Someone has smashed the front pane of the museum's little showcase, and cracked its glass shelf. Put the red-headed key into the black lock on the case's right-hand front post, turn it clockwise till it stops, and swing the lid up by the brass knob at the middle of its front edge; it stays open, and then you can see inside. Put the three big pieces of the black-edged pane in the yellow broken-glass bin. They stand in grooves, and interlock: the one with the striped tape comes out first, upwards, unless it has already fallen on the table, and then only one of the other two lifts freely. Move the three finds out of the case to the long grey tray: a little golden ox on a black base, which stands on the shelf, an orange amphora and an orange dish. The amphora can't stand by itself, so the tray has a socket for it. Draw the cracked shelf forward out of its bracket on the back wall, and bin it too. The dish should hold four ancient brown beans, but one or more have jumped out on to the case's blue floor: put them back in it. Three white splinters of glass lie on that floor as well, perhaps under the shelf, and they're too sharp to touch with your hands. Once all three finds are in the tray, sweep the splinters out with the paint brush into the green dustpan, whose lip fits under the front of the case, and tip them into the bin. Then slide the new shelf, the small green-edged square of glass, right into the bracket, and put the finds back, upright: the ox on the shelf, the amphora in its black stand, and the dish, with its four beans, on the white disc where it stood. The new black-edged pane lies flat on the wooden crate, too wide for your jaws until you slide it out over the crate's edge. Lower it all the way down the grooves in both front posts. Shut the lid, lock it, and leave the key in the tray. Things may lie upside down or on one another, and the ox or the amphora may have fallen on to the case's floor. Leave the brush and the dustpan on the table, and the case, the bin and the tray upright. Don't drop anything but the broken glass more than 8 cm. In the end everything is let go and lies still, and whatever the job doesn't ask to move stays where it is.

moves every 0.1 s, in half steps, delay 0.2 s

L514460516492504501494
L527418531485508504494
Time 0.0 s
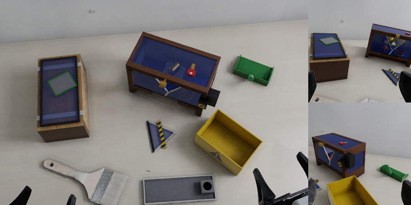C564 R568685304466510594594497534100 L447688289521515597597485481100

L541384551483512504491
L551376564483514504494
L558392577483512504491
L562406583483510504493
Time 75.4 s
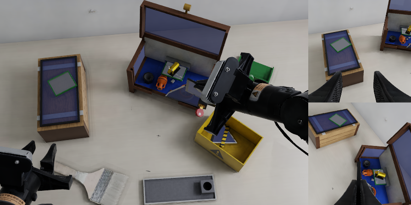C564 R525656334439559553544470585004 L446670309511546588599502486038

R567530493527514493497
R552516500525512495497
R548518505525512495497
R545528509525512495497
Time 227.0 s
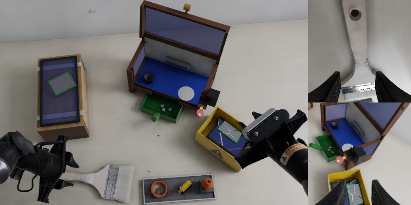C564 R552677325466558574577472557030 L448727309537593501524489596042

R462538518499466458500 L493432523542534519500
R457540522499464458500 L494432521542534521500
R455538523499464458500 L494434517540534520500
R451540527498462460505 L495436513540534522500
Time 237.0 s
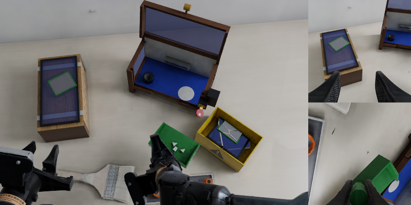C564 R508709312494584554466447578015 L447670309512547588599502485042

R576484484498530500490
R574492504498528500490
R568500521498526500490
R567502529496524500490
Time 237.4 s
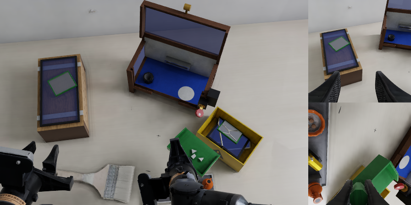C564 R518705308502584554479447582015 L447670309512547588599502485042

R557506532496520500490
R543508529498514500490
R532510524498508500490
R522508518
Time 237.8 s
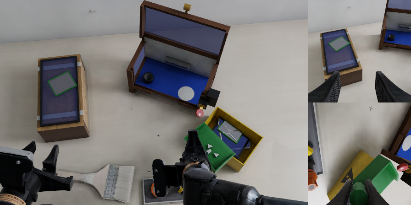C564 R526705313508584553490448585015 L447670309512547588599502485042

R516506518498502500490
R512506515
R510506515
R510506515500500500490
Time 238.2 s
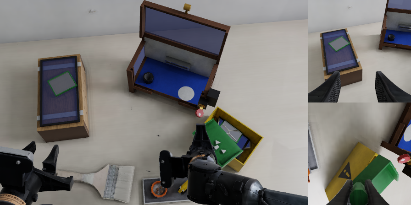C564 R530706316512585552493448585015 L447670309512547588599502485042

R511508513
R509508509
R506508505
R504506502
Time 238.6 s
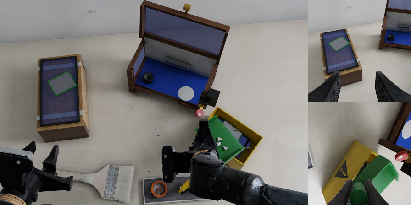C564 R532706318512585552495448585015 L447670309512547588599502485042

R502506502
R502506502
R502506502
R502506500
R502504500
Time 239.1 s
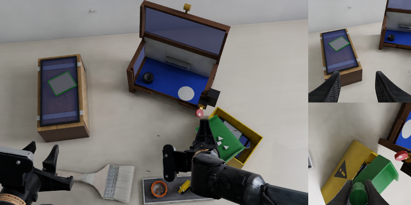C564 R532706319512585552495448585015 L447670309512547588599502485042

hold
hold
hold
R510502499489504505490
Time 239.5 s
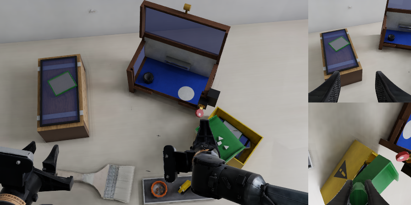C564 R532707319512585552494448585015 L447670309512547588599502485042

R522502500479506510490
R526504497470506515490
R521500494470504519490
R511496495473502525490
R504492496475502527490
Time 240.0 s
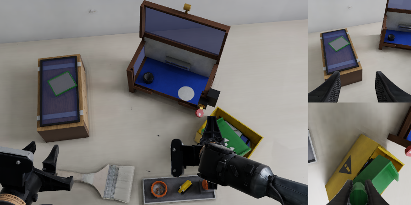C564 R537708319511590541498459591015 L447670309512547588599502485042

R498484502478502532490
R496480504480500534490
R491472511488500539490
R488466517492500541490
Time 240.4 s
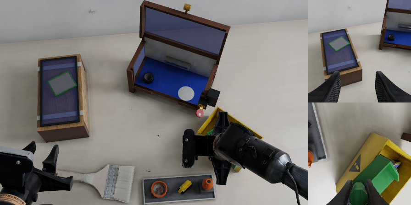C564 R540709319500596527504473596015 L447670309512547588599502485042

R490466519492502539490
R494468519490502537490
R500474516484502533490
R507480513479502528490
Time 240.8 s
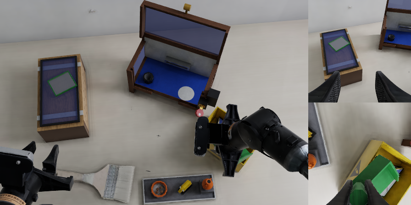C564 R541706322483597519509482598015 L447670309512547588599502485042

R509484507475500527490
R510488503473500529490
R506482505476498532490
R503474508480498536490
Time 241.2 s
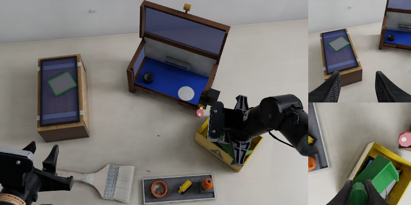C564 R544704325469594511514493599015 L447670309512547588599502485042

R501472512484496537490
R500468516488496539490
R495474510493496529490
R490480503496498520490
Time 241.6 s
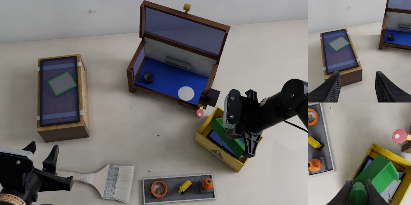C564 R547702328453588502514506599015 L447670309512547588599502485042

R486484497497498510490
R486486497497498508490
R487488495497498506490
R487488495497498506490
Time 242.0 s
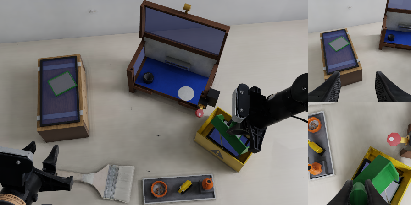C564 R548700329447585501514508599015 L447670309512547588599502485042

R488490497
R492494497
R496498500
hold
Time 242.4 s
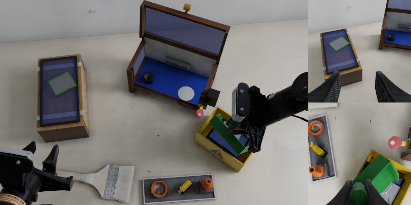C564 R547699329445584500513509599015 L447670309512547588599502485042

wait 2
R491496491509500487490
R482492482521500474490
R478490480528502465490
R482490482533504459490
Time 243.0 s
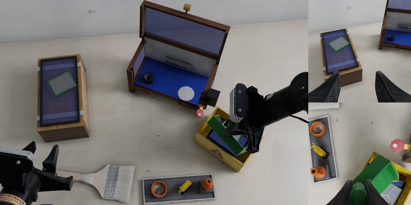C564 R545699327447585499511508599015 L447670309512547588599502485042

R489490487534506461490
R495488491534504461490
R529488513535500470490
R561488535535496476490
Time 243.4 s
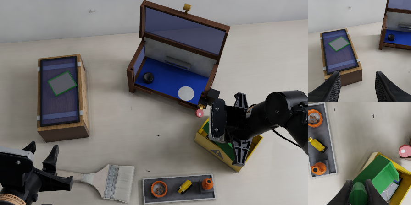C564 R541697322466593512509491599015 L447670309512547588599502485042

R560490539528494485490
R561498551526492487490
R562504561526490487490
R561508565526488485490
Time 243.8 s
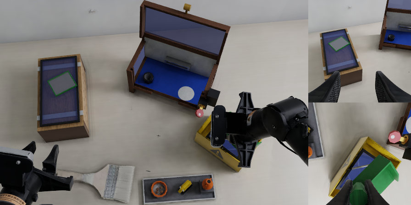C564 R547696325477595523505477597015 L447670309512547588599502485042

R559518571524488482490
R554528576520490482490
R552532582520490484490
R537522564515494488490
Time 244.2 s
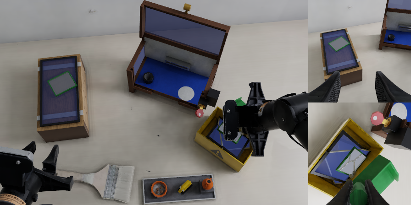C564 R555698334482593531497468595015 L447670309512547588599502485042

R535522566515494488490
R537526572515494488490
R541534583518492486490
R535524566515492490490
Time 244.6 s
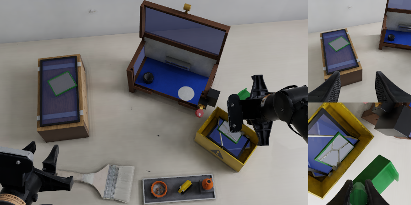C564 R561704342486593534492465593015 L447670309512547588599502485042

R533526564515494490490
R537532566515494490490
R540540575515492488490
R534530560515494490490
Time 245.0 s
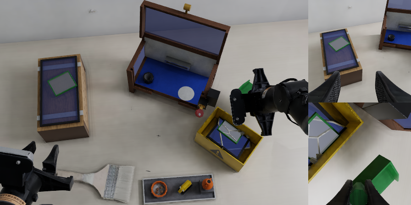C564 R565711351490592537487462591015 L447670309512547588599502485042

R532532558515494490490
R532534554513494489490
R532536554513494489490
R529530547513494491490
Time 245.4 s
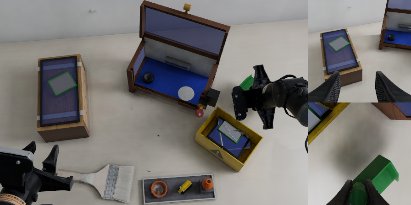C564 R570718359492591540483460590015 L447670309512547588599502485042

R520524534511496493490
R515520526511496495490
R510518519508498497490
R510516515508498497490
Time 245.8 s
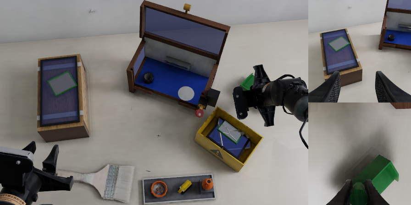C564 R573725364494591541480459589015 L447670309512547588599502485042

R509516511506498497490
R509514509506498497490
R509514509506498497490
R509514507506498499490
